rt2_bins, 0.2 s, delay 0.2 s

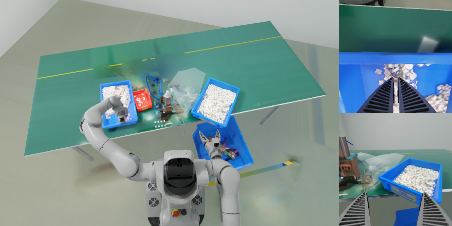R 332 -256 172, 92 1 -38, 2 -100 2, 119. L 558 396 42, 23 7 -97, -21 98 2, 8. Camera -187 48 1417, 48 -2 -87, -5 -100 -1

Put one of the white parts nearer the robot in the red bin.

0 128 128 128 128 128 128 2 129 128 128 127 127 127 212
